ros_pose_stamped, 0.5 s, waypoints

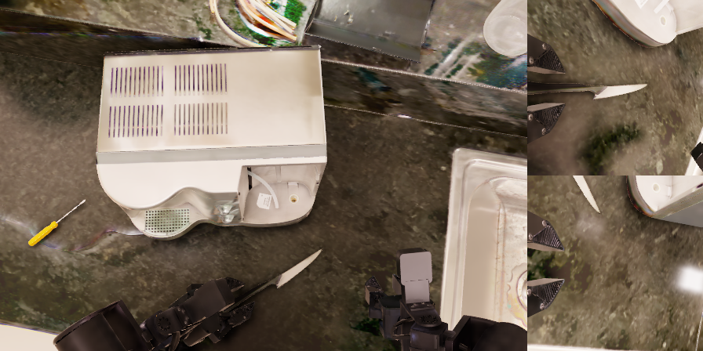R 329 -187 88, 45 12 -88, 26 -97 0, 33. L 264 66 28, 41 -50 -77, -77 -63 0, 35. Camera 172 7 1138, 29 5 -96, 18 -98 0
right_pose: {position: {x: 0.3286, y: -0.1874, z: 0.0880}, orientation: {x: -0.962, y: -0.125, z: -0.240, w: 0.032}}
right_gripper: {position: 0.0329}
left_pose: {position: {x: 0.2642, y: 0.0661, z: 0.0285}, orientation: {x: 0.849, y: -0.403, z: 0.310, w: 0.146}}
left_gripper: {position: 0.0353}

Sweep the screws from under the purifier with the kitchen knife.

right_pose: {position: {x: 0.3288, y: -0.1874, z: 0.0882}, orientation: {x: -0.962, y: -0.125, z: -0.240, w: 0.031}}
right_gripper: {position: 0.0339}
left_pose: {position: {x: 0.2609, y: 0.0688, z: 0.0188}, orientation: {x: 0.850, y: -0.404, z: 0.307, w: 0.146}}
left_gripper: {position: 0.0337}
